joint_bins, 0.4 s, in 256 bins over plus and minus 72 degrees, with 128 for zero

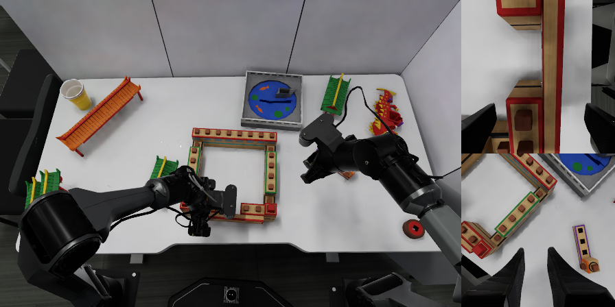R joints 22 76 -58 6 53 -23, 281 -180 218, 34 25 -91, 64 -77 3, 23. L joints -48 102 -51 -3 39 50, 199 77 50, -1 -8 -100, -100 8 0, 98. Camera 2 -5 852, 42 2 -91, 1 -100 -2

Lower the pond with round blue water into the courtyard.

116 177 87 146 136 76 58 131 115 122 129 145 124 251
